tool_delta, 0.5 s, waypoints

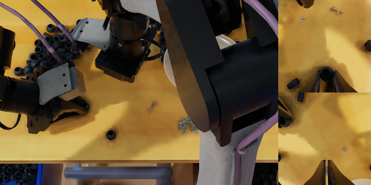R -28 695 439, -8 100 3, 42 1 91, 2. L -109 743 400, 78 61 15, 19 1 -98, 16. Camera 755, 0 87 50, 100 0 0

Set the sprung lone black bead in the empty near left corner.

R509488454508574522498 L526503476498498499487
